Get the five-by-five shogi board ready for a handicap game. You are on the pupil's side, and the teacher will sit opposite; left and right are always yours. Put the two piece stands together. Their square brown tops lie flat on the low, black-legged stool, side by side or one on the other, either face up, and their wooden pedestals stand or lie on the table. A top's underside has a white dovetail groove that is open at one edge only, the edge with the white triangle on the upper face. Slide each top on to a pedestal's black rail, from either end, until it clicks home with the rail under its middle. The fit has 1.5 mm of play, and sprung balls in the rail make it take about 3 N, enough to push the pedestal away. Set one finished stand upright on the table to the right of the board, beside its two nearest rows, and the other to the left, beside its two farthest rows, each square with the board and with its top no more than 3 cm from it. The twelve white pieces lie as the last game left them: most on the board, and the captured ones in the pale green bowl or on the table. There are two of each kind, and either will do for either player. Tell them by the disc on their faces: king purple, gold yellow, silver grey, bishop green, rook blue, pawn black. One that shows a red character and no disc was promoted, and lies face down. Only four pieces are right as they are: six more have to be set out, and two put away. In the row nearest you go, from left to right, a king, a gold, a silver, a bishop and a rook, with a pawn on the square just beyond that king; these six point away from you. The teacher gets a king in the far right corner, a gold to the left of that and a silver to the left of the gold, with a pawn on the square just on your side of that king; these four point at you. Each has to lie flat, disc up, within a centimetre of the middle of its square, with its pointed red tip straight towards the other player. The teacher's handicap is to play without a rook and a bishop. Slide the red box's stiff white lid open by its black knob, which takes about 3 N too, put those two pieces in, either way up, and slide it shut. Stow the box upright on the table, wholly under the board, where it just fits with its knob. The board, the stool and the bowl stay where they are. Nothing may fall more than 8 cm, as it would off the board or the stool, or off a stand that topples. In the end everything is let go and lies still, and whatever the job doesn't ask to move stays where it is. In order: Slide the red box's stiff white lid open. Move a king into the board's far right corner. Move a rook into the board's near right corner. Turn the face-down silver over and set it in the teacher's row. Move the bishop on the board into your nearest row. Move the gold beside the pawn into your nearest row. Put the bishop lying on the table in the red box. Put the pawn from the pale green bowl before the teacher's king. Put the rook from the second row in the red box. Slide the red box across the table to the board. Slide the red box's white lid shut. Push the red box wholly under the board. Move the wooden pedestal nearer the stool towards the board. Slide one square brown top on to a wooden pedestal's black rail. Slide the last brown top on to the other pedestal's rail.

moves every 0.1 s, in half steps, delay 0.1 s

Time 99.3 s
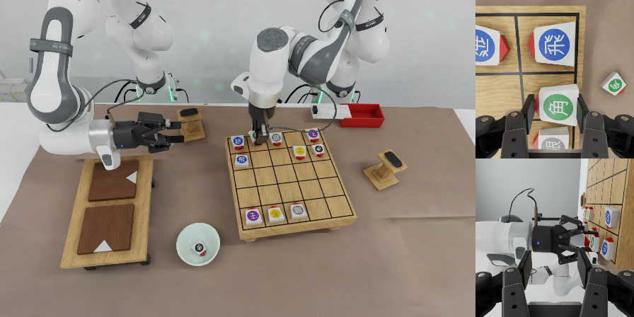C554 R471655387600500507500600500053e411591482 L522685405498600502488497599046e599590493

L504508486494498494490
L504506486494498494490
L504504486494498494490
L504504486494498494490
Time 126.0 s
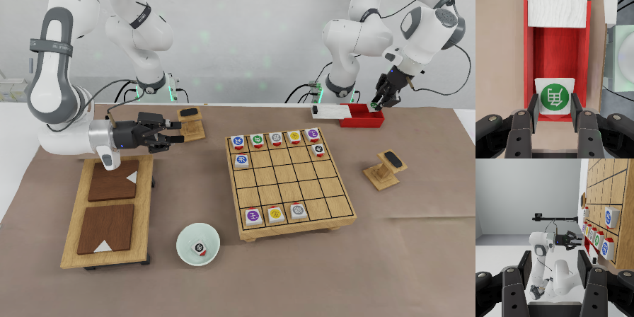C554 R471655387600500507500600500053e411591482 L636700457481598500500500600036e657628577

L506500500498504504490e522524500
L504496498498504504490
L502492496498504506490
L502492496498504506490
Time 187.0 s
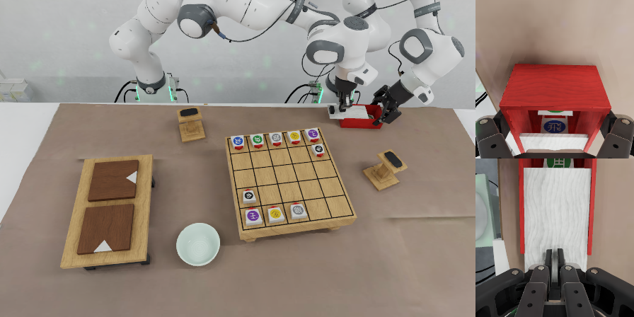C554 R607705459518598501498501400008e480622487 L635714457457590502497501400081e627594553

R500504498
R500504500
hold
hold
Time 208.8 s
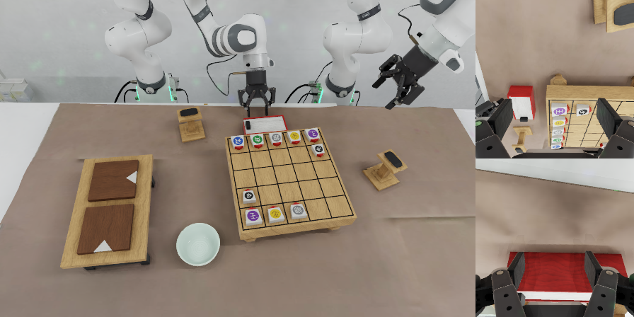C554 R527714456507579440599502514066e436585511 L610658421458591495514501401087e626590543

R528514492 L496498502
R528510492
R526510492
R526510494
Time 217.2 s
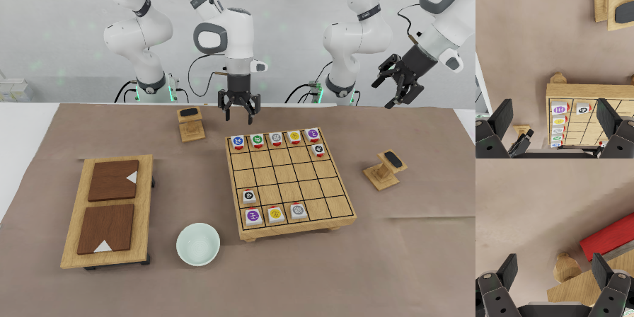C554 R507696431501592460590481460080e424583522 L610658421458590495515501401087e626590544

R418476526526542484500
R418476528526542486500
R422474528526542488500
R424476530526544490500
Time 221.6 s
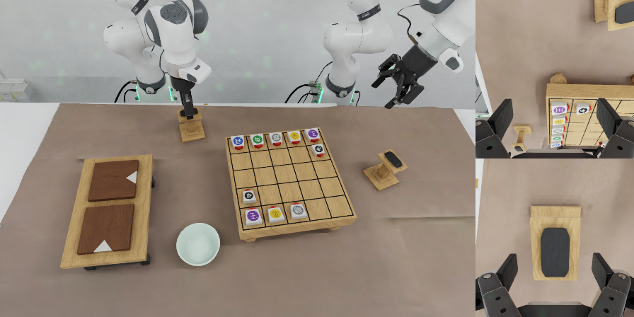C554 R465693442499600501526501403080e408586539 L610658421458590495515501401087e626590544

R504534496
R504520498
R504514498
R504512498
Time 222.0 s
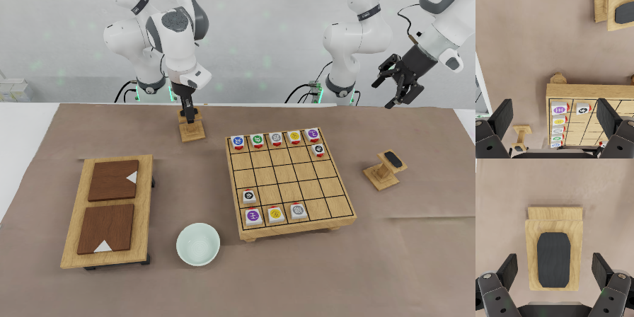C554 R465697442499600502526502403080e409586536 L610658421458590495515501401087e626590544

R504512498
R502512500
R502510500
R502506502500502500460
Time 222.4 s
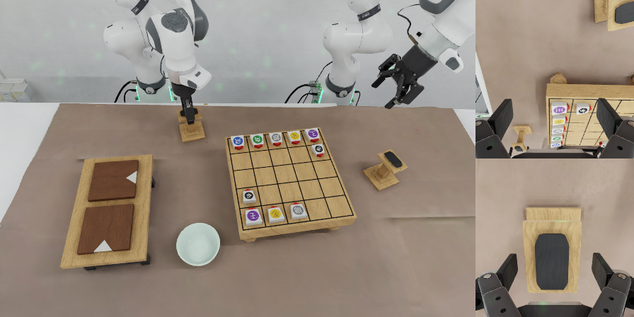C554 R465698442500600500526500403080e409586536 L610658421458590495515501401087e626590544

R504502500500502500460
R504500500500502500460
R502500500500502500460
R502500500500502500460
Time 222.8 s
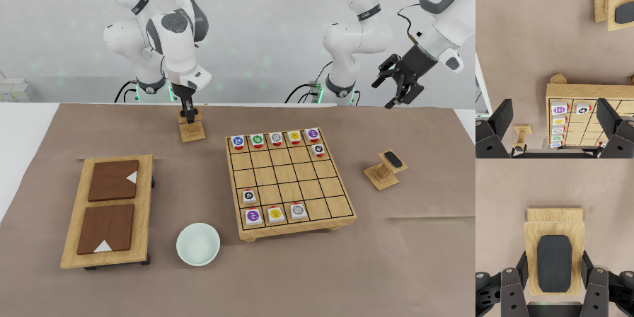C554 R466698442500600500525500403055e410586536 L610658421458590495515501401087e626590544

R502500500500502500460
R502500500500502500460
hold
hold
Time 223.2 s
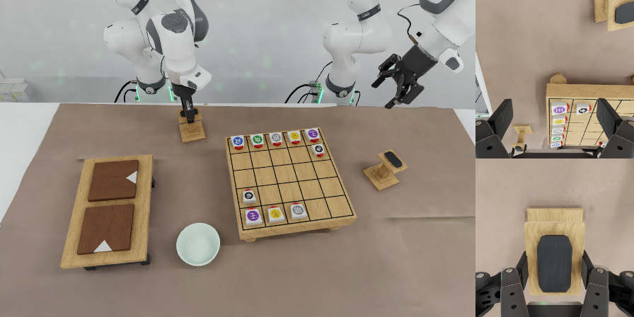C554 R466698442500600500525500403055e410586536 L610658421458590495515501401087e626590544

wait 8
R498484498
R498466498
R498454498
R498442500
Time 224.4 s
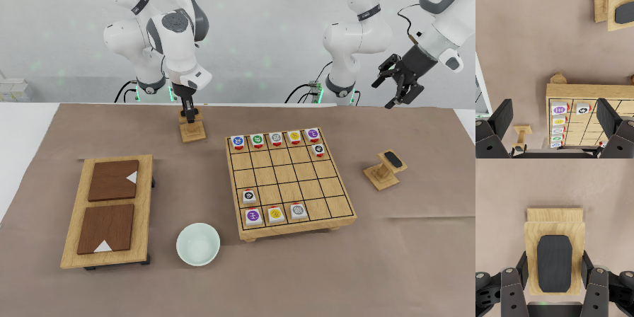C554 R466698442500600500525500403055e410586536 L610658421458590495515501401087e626590544

R512446480500506502490
R524452462500512502490
R536460442500518502490
R546472428502520502490
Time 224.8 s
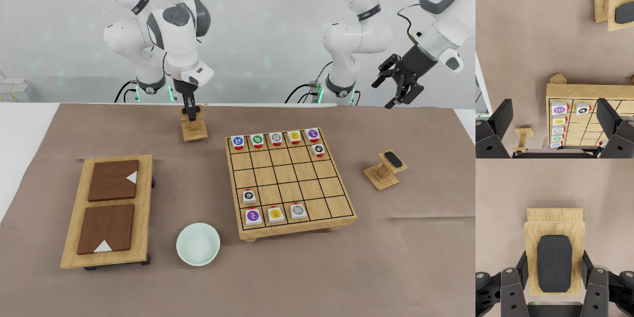C554 R469692438501600499521499402055e411585535 L610658421458590495515501401087e626590544

R548480422504520502490
R546494426504518504490
R542504436504516504490
R530504450502512504490
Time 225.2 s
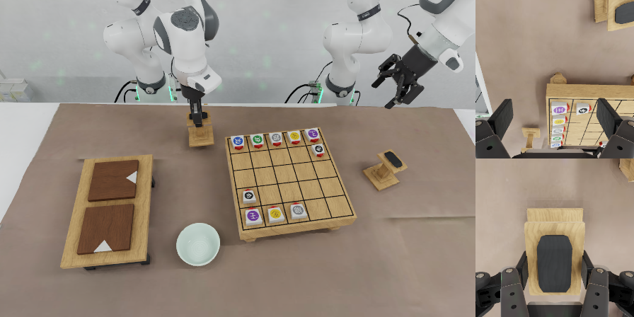C554 R476691429501600499511499401055e416583526 L610658421458590495515501401087e626590544

R520510466500506502490
R508510476
R502510486
R500506490
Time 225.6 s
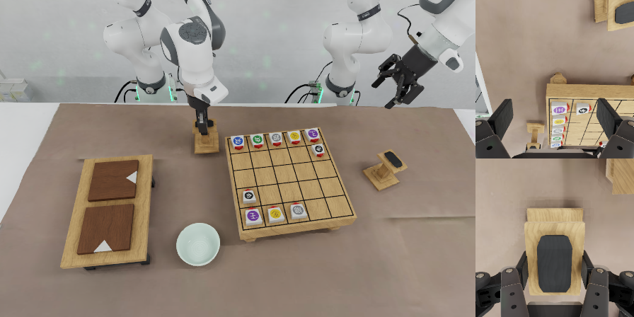C554 R480695425501600501507501400055e421583518 L610658421458590495515501401087e626590544

R498498492
R494492494
R492488494
R492488494
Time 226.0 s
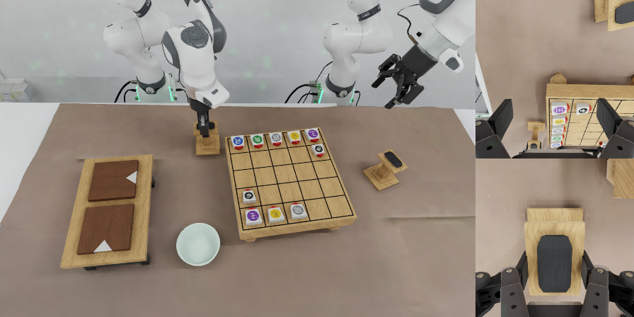C554 R481697425501600502507502400055e421583516 L610658421458590495515501401087e626590544

R492494494
R492500494
R492500494
R490506494
R490510496
R490508496
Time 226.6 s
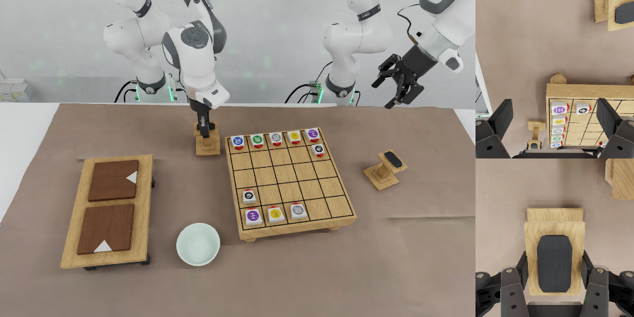C554 R481697425502600501507501400055e422583516 L610658421458590495515501401087e626590544

R490506498
R490500498
R490500498
R490500498
R490500498
R490500498
R490500498
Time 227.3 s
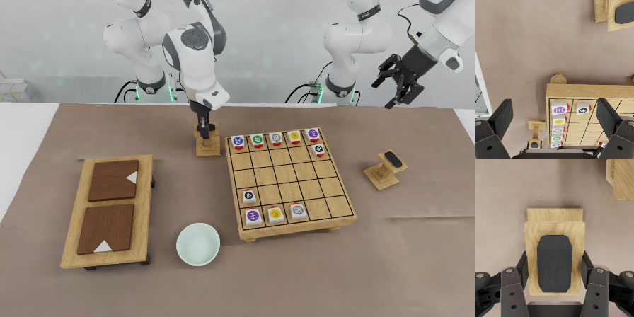C554 R481698424501600501507501400055e422583515 L610658421458590495515501401087e626590544

R490500498
R492500500
R494500500
R494500502
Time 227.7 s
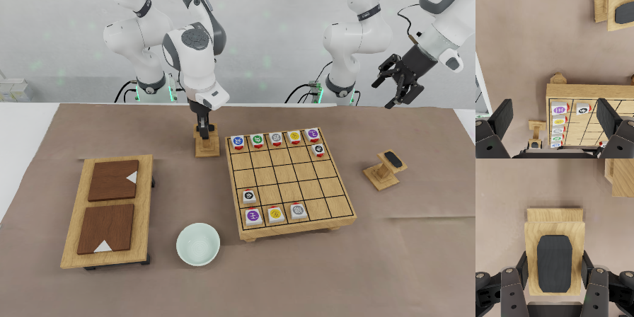C554 R481698424501600500507500400055e422583515 L610658421458590495515501401087e626590544

R494500502
R494500502
R496500502
R496500504
R498500504
hold
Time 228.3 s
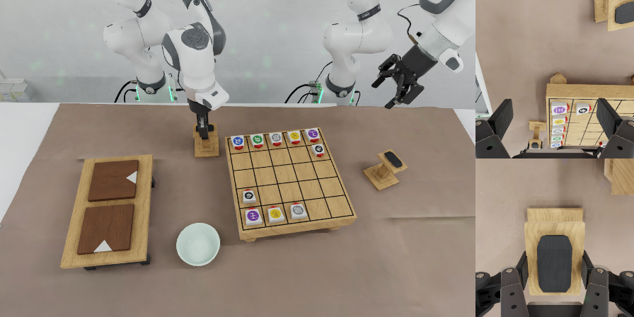C554 R480698424500600500507500400055e422583515 L610658421458590495515501401087e626590544

hold
hold
hold
hold
R500500502502500500522
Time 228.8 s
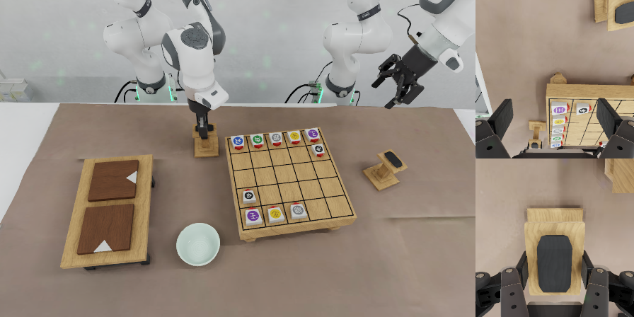C554 R480698424500600500507500400055e421583516 L610658421458590495515501401087e626590544

R500500502502500500522
R500500502502500500522
R502498502502500500516
R506494496
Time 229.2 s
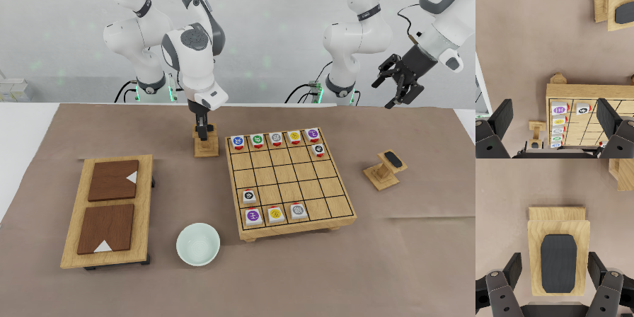C554 R479699425500600500507500400075e421583516 L610658421458590495515501401087e626590544

R506492494
R506492494
R506492494
R506492494
R504494496
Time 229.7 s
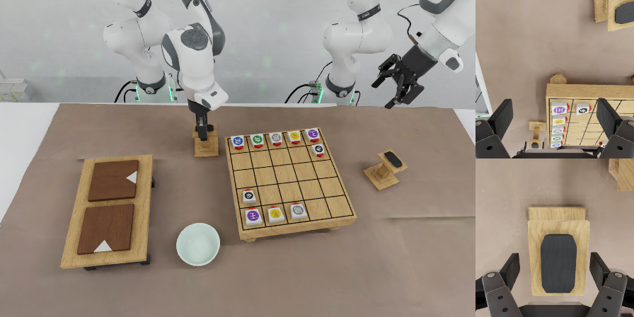C554 R480699424500600500507500400076e421583516 L610658421458591495515501401087e626590544

R502496500
R502500502
hold
hold
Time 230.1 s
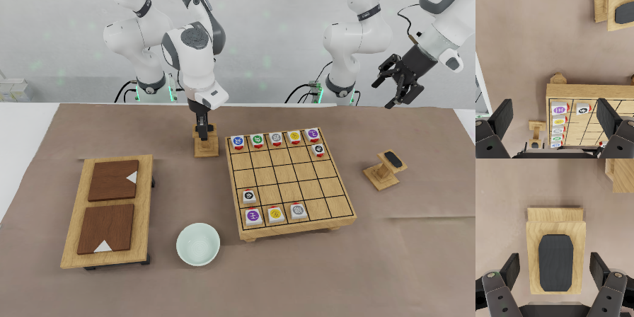C554 R480698424500600500507500400076e421583516 L610658421458591495515501401087e626590544

R502476500
R502452500
R484434476
R464424452
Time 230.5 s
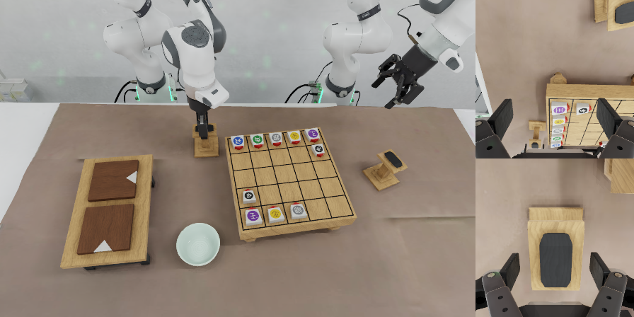C554 R480695424499600501507501400076e421583516 L610658421458591495515501401087e626590544

R446442432
R436464422
R434484420498494500500
R438496418500494502500
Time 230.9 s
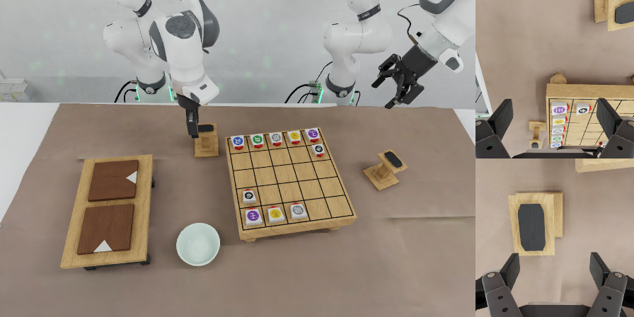C554 R473685415501600500505500400076e420583516 L610658421458591495515501401087e626590544

R440502414500492504500
R444504410502492504500
R444504408502492504494
R442504408502494504494
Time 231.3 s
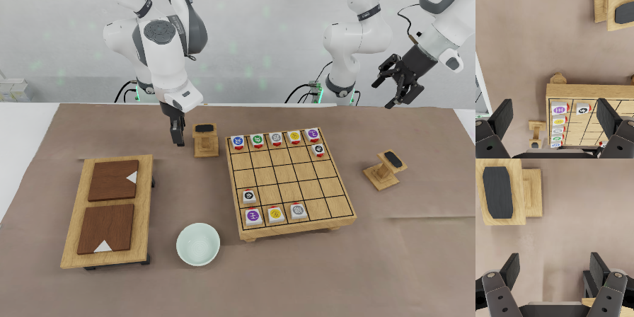C554 R464683405501600499506499400076e420583512 L610658421458591495515501401087e626590544

R442504408502494504494
R440504408502494504500
R440502406502492504500
R442502408502492504500
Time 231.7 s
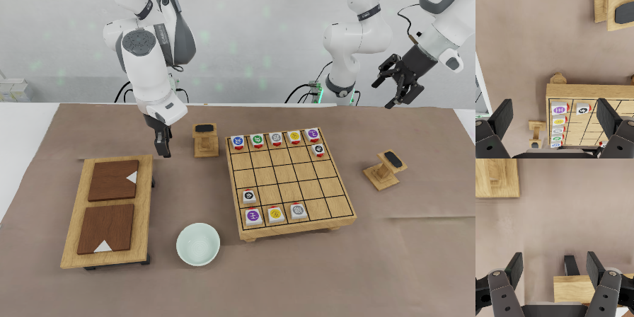C554 R455682393501600499506499400070e421584504 L610658421458591495515501401087e626590544

R458506430502494504500
R464508436502494504500
R468508442502494504500
R468506446502494504500
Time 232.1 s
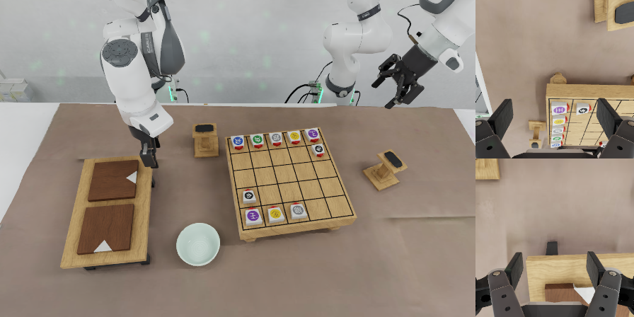C554 R448681383501600500507500400070e422585497 L610658421458591495515501401087e626590544

R468506448500494502500
R472508454500494502500
R476510462502494502500
R482510468502494502500
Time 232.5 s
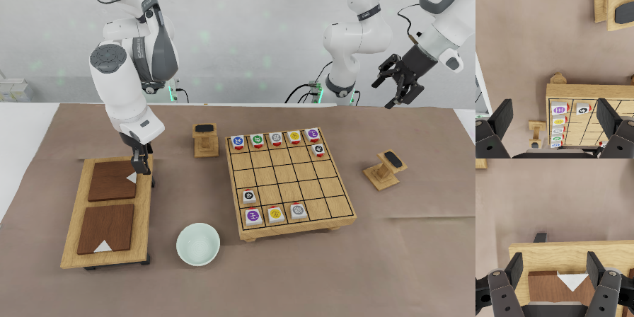C554 R444680378501600499507499400070e422586493 L610658421458591495515501401087e626590544

R486510470502494502500
R486510470502494502500
R486510470502494502500
R486512472
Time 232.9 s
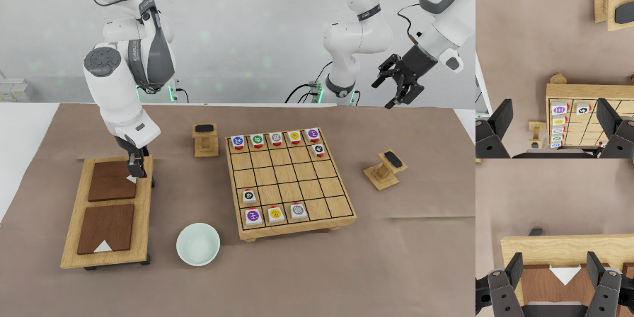C554 R442680375501600500508500400070e422587491 L610658421458591495515501401087e626590544

R488512476
R492514482
R494512484
R496512488
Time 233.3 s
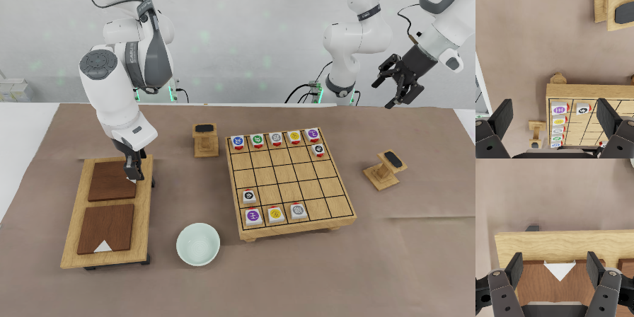C554 R441680373500600500508500400070e422588489 L610658421458591495515501401087e626590544

R496512488
R496512488
R498512490
R498508492
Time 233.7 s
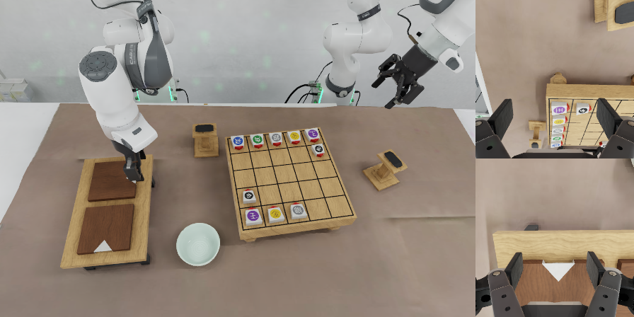C554 R440680373500600500509500400070e422588488 L610658421458591495515501401087e626590544

R500504494
hold
hold
R502498502
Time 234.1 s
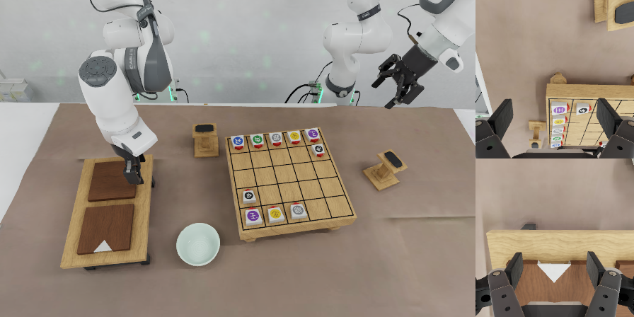C554 R440681372500600501510501401070e423589487 L610658421458591495515501401087e626590544

R502498504
R502498504
R502498504
R502498504
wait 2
R498498504
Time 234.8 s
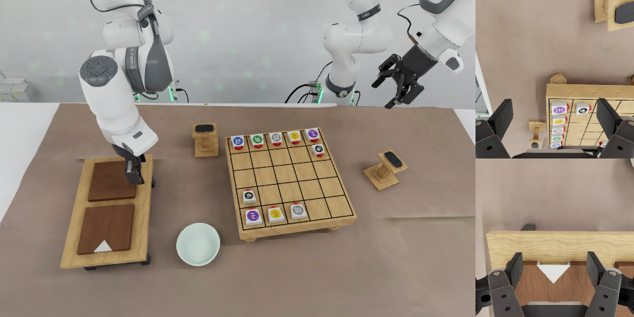C554 R441681371500600501510501401070e423589487 L610658421458591495515501401087e626590544

R498498504
R498512504
R500526504
R500526504
R500534502
R500536498
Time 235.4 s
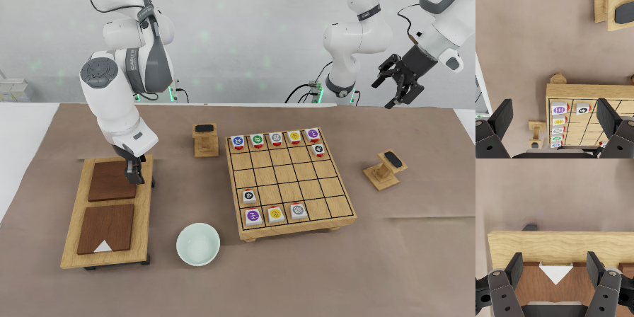C554 R440683373500600502510502401070e423589487 L610658421458591495515501401087e626590544

R502538496
R502534494
R502532492
R502532492
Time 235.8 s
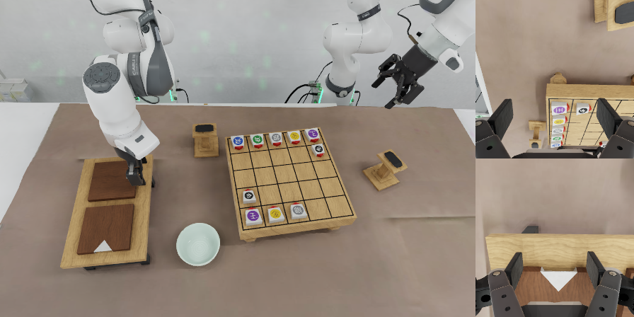C554 R440686373500600502510502401070e423589486 L610658421458591495515501401087e626590544

R502534492
R502534492
R502528492
R502522492
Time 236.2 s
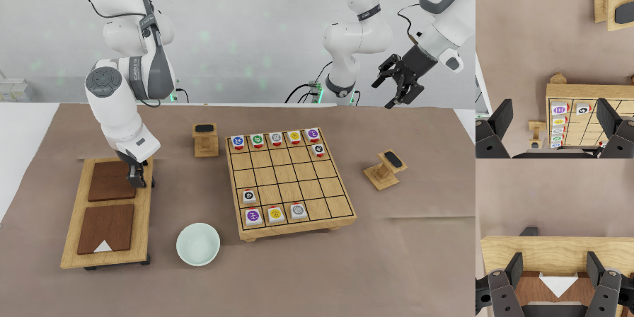C554 R440688373500600502510502401070e423589486 L610658421458591495515501401087e626590544

R502518492
R502516494
R502514496
R502510498
